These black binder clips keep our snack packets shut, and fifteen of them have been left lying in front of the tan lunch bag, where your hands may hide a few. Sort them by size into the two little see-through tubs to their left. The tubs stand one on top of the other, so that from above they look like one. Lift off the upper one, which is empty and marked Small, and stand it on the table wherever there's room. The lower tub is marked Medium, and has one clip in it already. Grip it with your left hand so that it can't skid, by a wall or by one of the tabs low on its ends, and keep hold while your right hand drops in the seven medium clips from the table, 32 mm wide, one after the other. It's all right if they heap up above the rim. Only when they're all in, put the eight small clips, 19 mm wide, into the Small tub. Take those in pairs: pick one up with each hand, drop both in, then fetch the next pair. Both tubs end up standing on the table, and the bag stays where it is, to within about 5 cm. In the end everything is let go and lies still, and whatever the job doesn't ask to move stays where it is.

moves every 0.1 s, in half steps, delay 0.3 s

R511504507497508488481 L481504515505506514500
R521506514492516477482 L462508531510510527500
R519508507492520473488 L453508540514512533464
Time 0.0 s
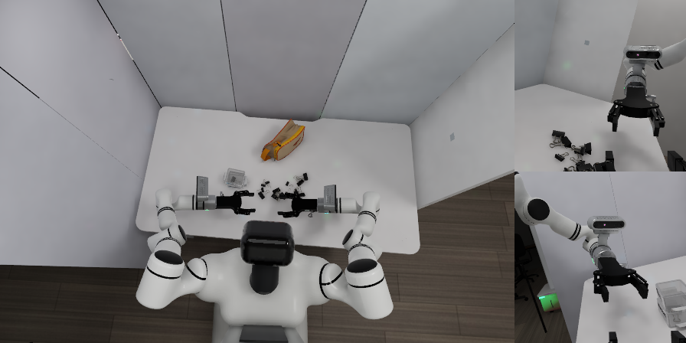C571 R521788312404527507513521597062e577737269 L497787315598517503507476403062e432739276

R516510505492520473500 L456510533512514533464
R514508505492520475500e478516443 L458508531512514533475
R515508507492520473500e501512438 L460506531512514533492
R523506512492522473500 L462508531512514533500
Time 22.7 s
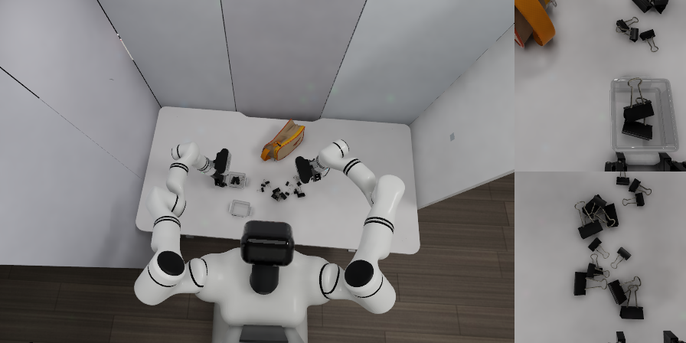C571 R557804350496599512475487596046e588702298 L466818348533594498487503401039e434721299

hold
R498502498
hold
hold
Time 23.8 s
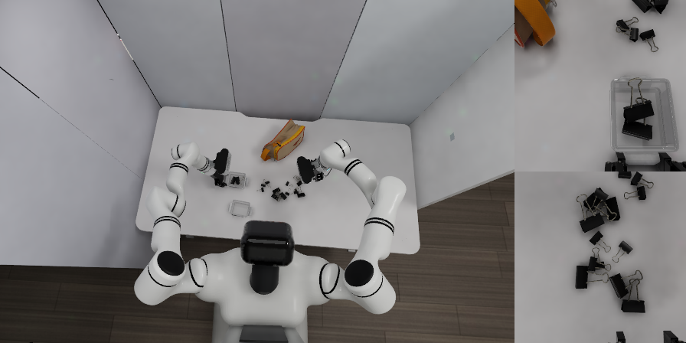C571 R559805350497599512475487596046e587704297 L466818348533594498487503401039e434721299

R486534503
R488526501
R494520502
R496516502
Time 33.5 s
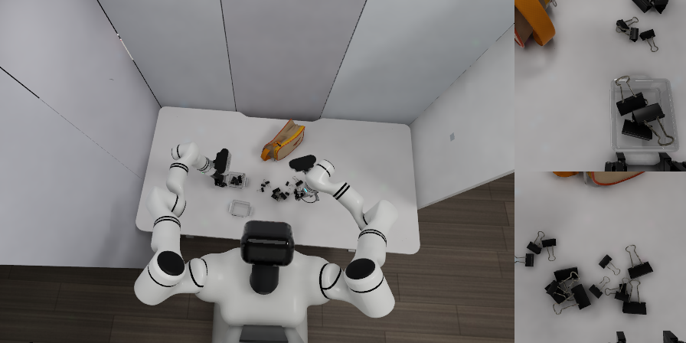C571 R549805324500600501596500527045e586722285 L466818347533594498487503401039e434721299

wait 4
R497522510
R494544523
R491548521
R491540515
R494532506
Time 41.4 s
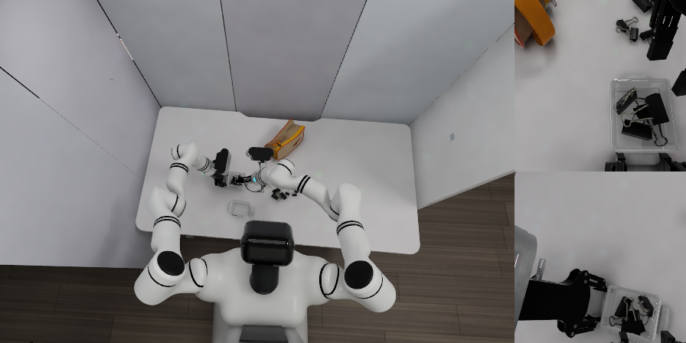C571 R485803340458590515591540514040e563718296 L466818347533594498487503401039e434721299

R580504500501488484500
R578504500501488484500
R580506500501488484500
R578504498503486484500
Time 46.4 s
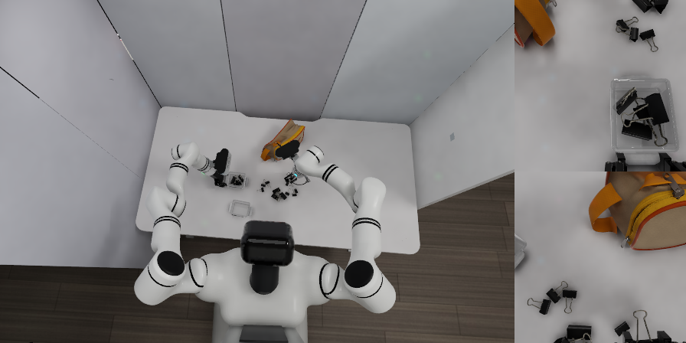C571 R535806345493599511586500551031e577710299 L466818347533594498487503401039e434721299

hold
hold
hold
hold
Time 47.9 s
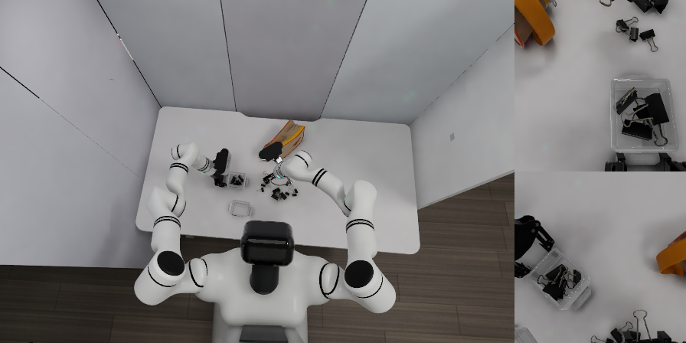C571 R510805345474595516581513557031e571715297 L466818347533594498487503401039e434721299

R430498499505494520490
R432498499505496518490
R438498501505496516490
R444498498505496514490
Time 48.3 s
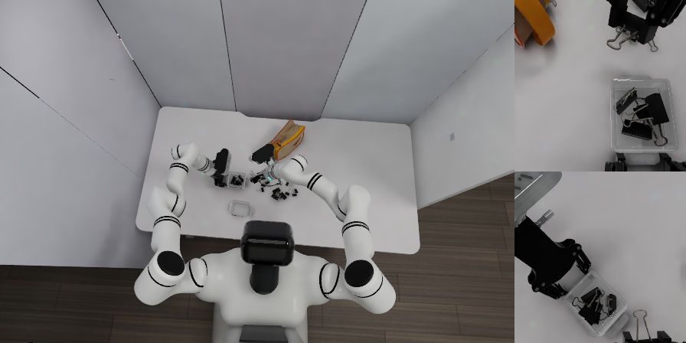C571 R496804346460590518575521562031e567719295 L466818347533594498487503401039e434721299

R454496499503498512490
R470498498501498508490
R476500502502498506490e490492507
R478502502e490492507
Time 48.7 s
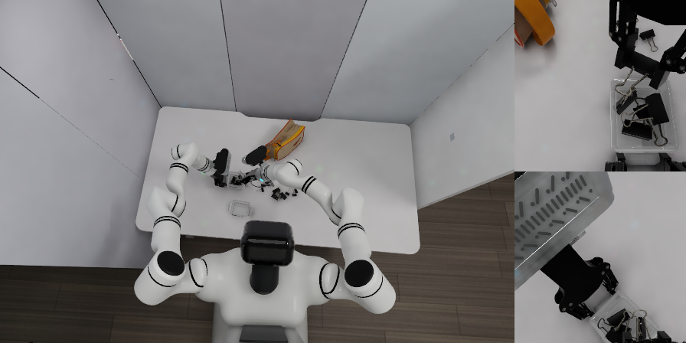C571 R485804346451585520571526565031e564721293 L466818347533594498487503401039e434721299

R480500505502500504490
R482502503502498504490
R484502501
R486500501500500504490
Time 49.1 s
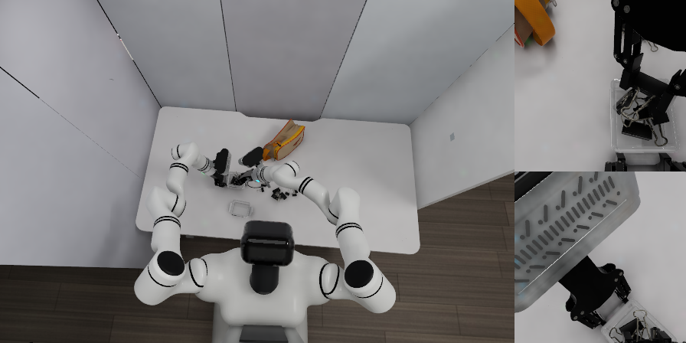C571 R480805346448583520570528566031e561721294 L466818347533594498487503401039e434721299

R484500501
R488500501e496492506
R492500501500498502514e501490508
R498500504502500502509
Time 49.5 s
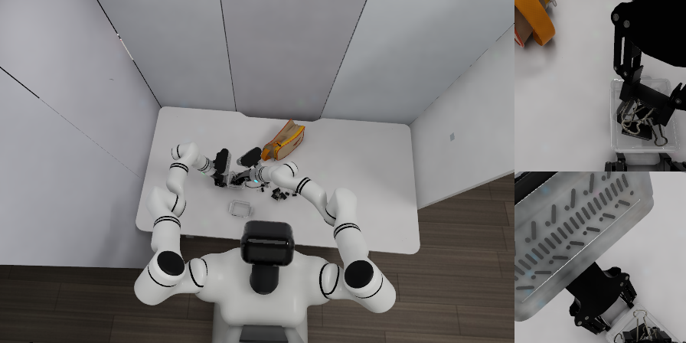C571 R477806346446582521569528567031e559721293 L466818347533594498487503401039e434721299

R502500506502502502507
hold
R502500504
R502500502
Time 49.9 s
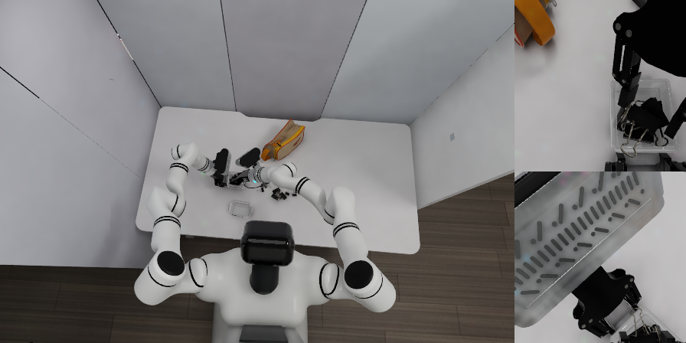C571 R476806346445581520568529567039e558720294 L466818347533594498487503401039e434721299

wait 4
R514486493494514496500
R525474486487530493500
R539478487487532489489
R547490485487532489489
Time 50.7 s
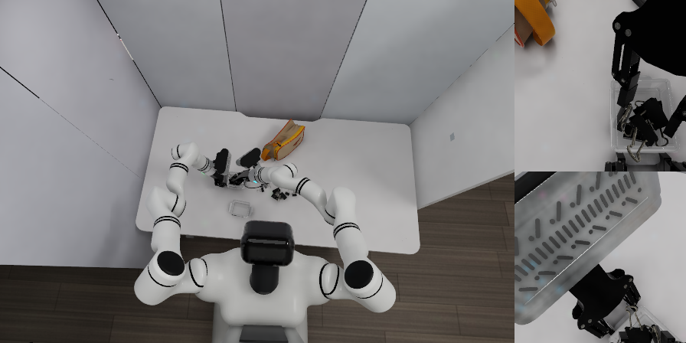C571 R476806345445581521570530565039e560720294 L466818347533594498487503401039e434721299

R547498481487532489492
R545500479487532489500
R543500479487532491500
R539500479485534491500
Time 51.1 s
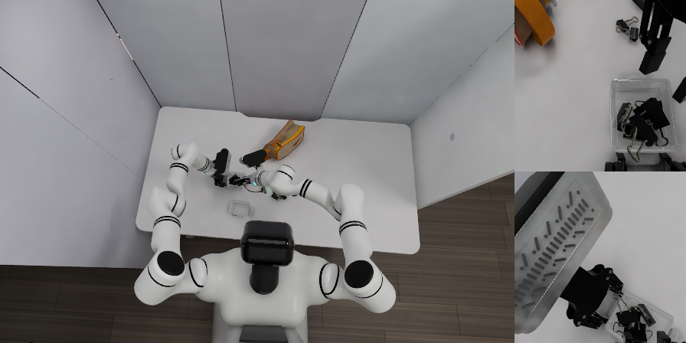C571 R483802341456586524585532542030e565718296 L466818347533594498487503401039e434721299

R539500481485534491500e498492506
R534500477485532491500e496490506
R535498479485532491500
R535496479485534491500
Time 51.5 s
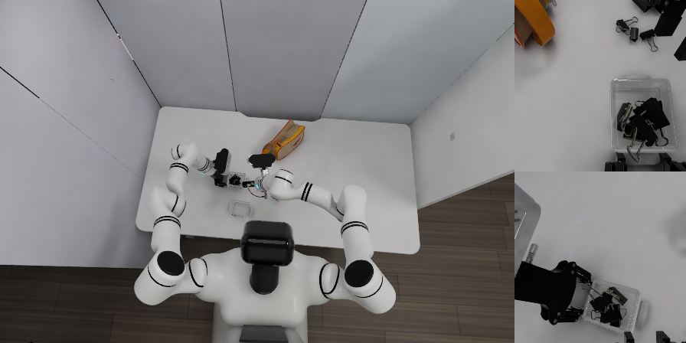C571 R491802337468591524594530515029e567718295 L466818347533594498487503401039e434721299

R530496478485534491500
R530498476485532491500
R532498476485532491500
R534498473485534491500
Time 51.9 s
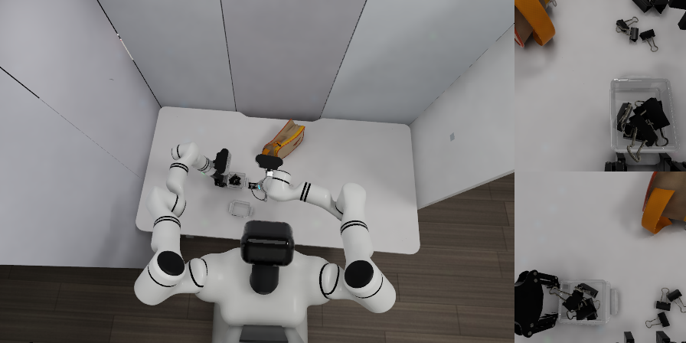C571 R499802332479596521596524487029e566717296 L466818347533594498487503401039e434721299

R532498474485534493500
R534498473485534493500
R534498473485532493500e499488508
R530500476485526493500e501488508
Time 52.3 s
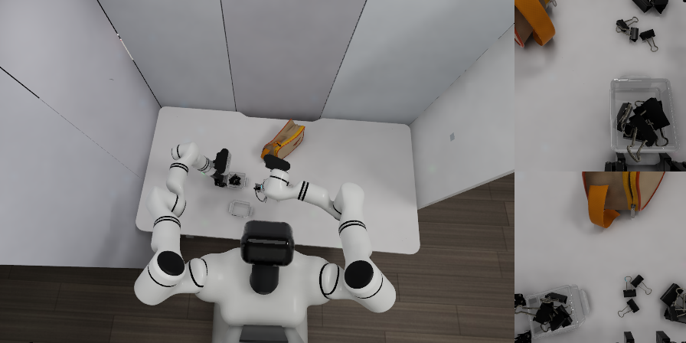C571 R506801328489598515591516461029e564717296 L466818347533594498487503401039e434721299

R527498486489520493500
R521498488494516494500
R515498489494512496500
R511498489496510498500
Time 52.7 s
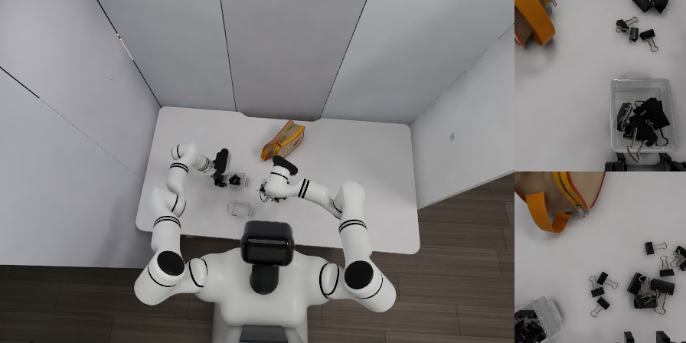C571 R513801323496600506581507442029e564716297 L466818347533594498487503401039e434721299

R511498491496510498500
R512500493496508498500e506490506
R512500493496508498500e507488508
R510498497498508498500
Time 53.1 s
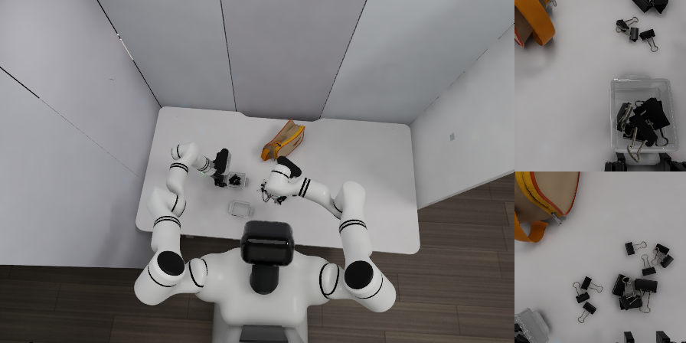C571 R516801321499600503576503435029e565716297 L466818347533594498487503401039e434721299

R508498495498506498500
R504498496
hold
hold
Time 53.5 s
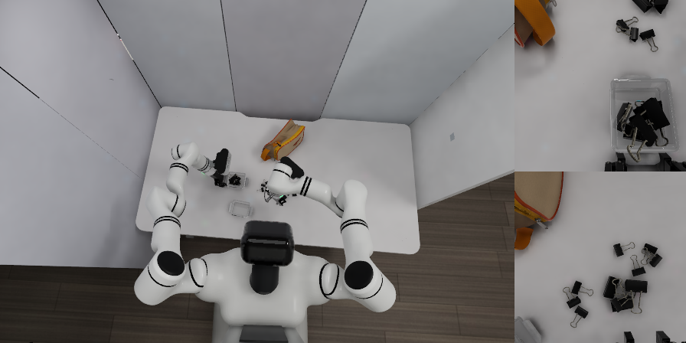C571 R518801320500600501572500430028e566715298 L466818347533594498487503401039e434721299

hold
R509520509500508500500
R517542517500514500500
R515550513500512500500
R506544506500508502500
R502534502
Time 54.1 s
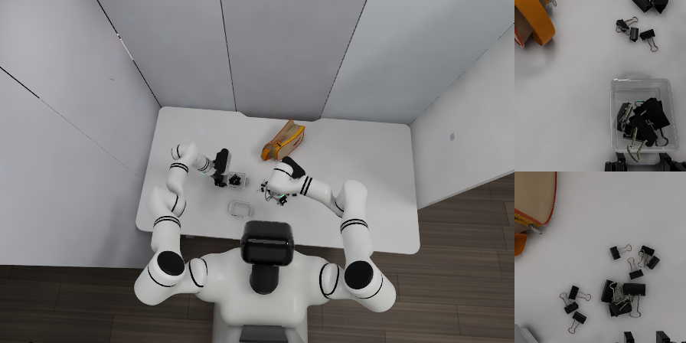C571 R519803321501600500568500427028e566715297 L466818347533594498487503401039e434721299

R502530500
R498522500
R498518498
R498514498
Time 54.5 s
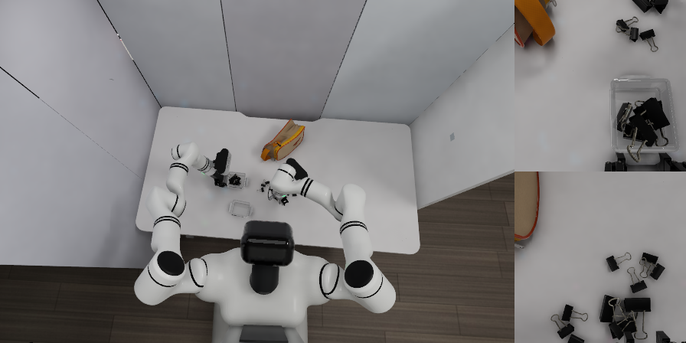C571 R522811323500600500564500424028e565718295 L466818347533594498487503401039e434721299

R500512498e496492506
R498506498500500500471e499490508
R498500504500500500471
R500500502500500500483
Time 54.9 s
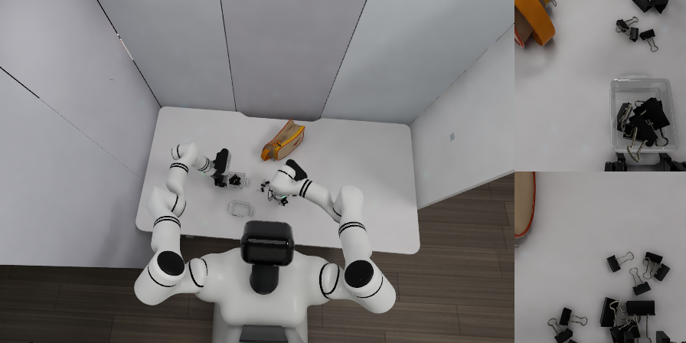C571 R522815323500600500565500424028e565719295 L466818347533594498487503401039e434721299

R498500500500500500487
R498500498500500500487
R498500498500500500487
R492474503
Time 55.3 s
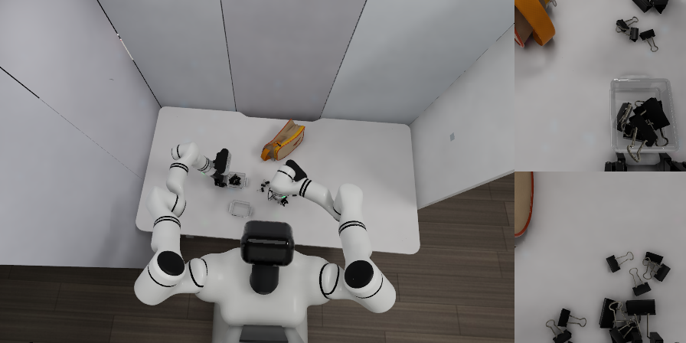C571 R522815323500600500564500423013e564718296 L466818347533594498487503401039e434721299

R486448507
R460436525
R439436537
R451460522
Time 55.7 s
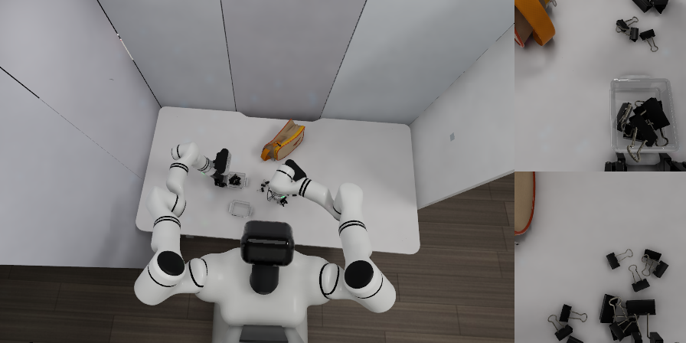C571 R520812323500600500564500423013e563717297 L466818347533594498487503401039e434721299

R480486503
hold
hold
hold
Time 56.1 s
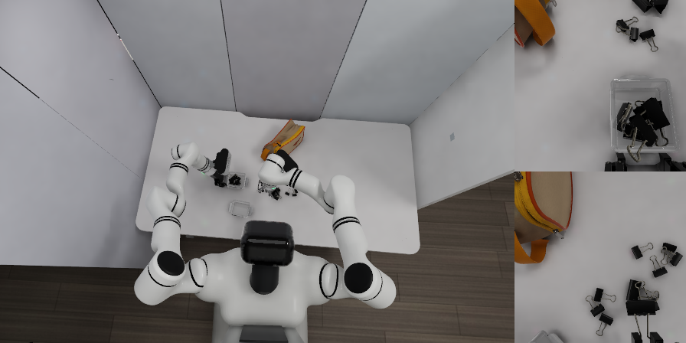C571 R512802328500600500564500423013e556711300 L466818347533594498487503401039e434721299

hold
R475500510507486508490
R451502520513472515490
R444504524515470519490
R450504524515470519490
R451502522515470519490
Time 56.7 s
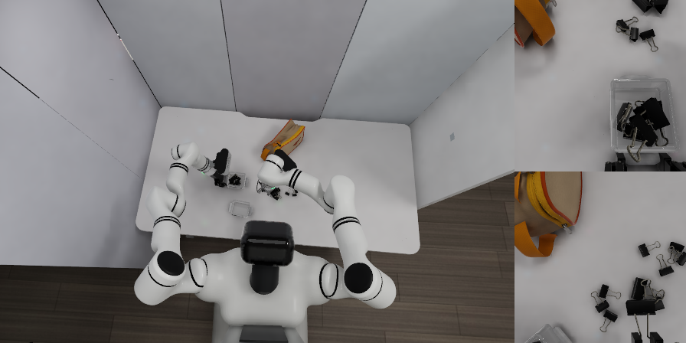C571 R509802329497600503570504428013e556711300 L466818347533594498487503401039e434721299

R456502523515472519490
R456502523515472519490
R456502523515470519490
R457502521513472517490
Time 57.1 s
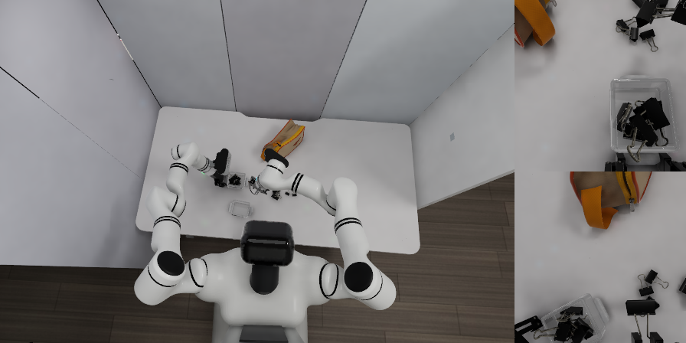C571 R497803333481598511582522448013e559713299 L466818347533594498487503401039e434721299

R465504517511478515490
R469502512509484513490
R475506510507488510490e500496502
R478508508505490508490e496494504
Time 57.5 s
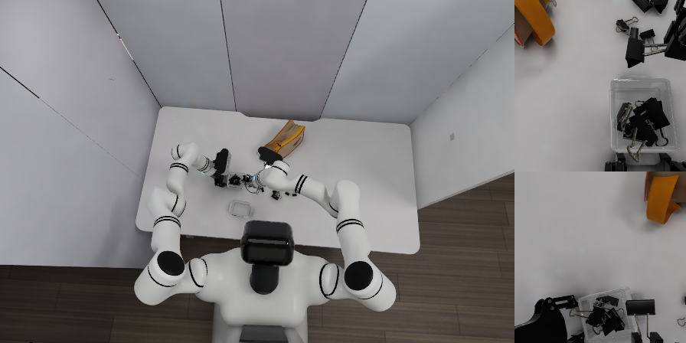C571 R488803338467593516588537470013e561715298 L466818347533594498487503401039e434721299

R483502509504492506490
R487502509504494506490
R486504503504494506490
R490504503502496504490
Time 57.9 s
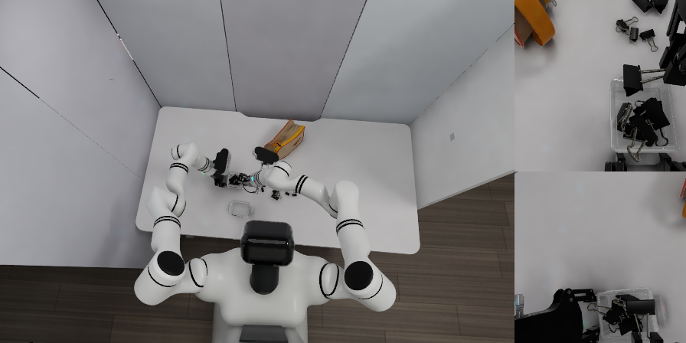C571 R484804339459590517588544480013e561716297 L466818347533594498487503401039e434721299

R490506503502494504490
R490502505
R494502500500500502514e496492506
R498504500500500500513e498490506
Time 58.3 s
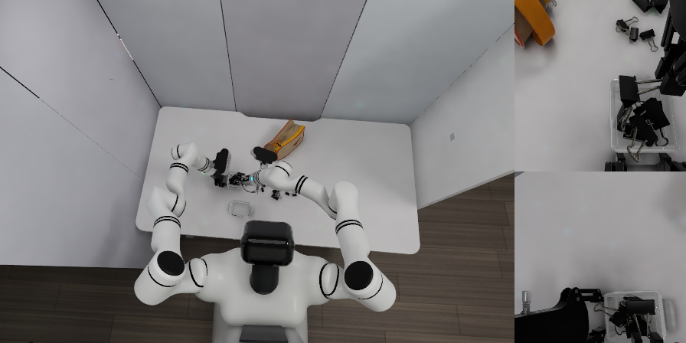C571 R481805340456588517587546485013e560716297 L466818347533594498487503401039e434721299

R500500506500500500511
R500498506
hold
hold
